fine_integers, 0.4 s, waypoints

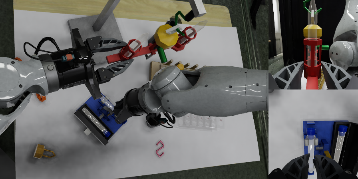R 315 -104 49, 4 22 -97, -65 75 14, 12. L 380 -47 300, 26 -96 0, -96 -26 0, 29. Camera 149 203 924, 22 -38 -90, -10 -93 37
31461,-10416,4879,-10416,28244,2918,1179,38044,-4658,30029,14051,-10727,14021,2901

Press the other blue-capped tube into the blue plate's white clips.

31454,-11281,8951,-10375,28294,2822,2408,38034,-4668,30034,14051,-10730,14014,52
